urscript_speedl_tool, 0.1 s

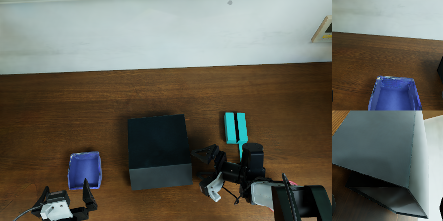R 90 870 265, -85 38 35, -22 -88 42, 103. L -288 770 171, -18 16 97, 98 -3 19, 103. Camera 941, -1 88 47, 100 1 0

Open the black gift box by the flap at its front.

speedl(in_tool([0.006, -0.012, 0.015, 0.02, 0.02, 0.02]), a=5) # right
rq_move(0) # right
speedl(in_tool([0.000, 0.000, 0.000, 0.00, 0.00, 0.00]), a=5) # left
rq_move(0) # left
